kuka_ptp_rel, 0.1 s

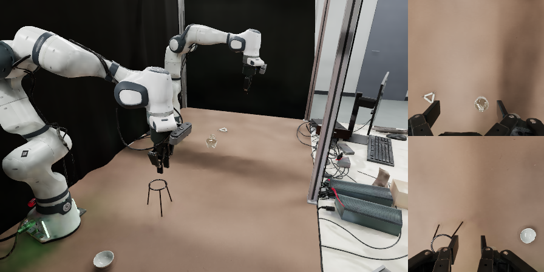R joints 9 -19 8 -136 4 116 18, 417 -391 292, -2 0 -100, -8 -100 0, 36. L joints 8 5 -22 -94 4 95 -16, 560 424 391, -6 5 -100, 4 -100 -5, 87. Camera 826 -1097 767, -31 86 -40, 94 33 0

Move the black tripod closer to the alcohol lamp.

R: PTP_REL {A1 0.50, A2 -0.56, A3 0.88, A4 -1.84, A5 0.31, A6 1.27, A7 1.36}
R: GRIP(35.8)
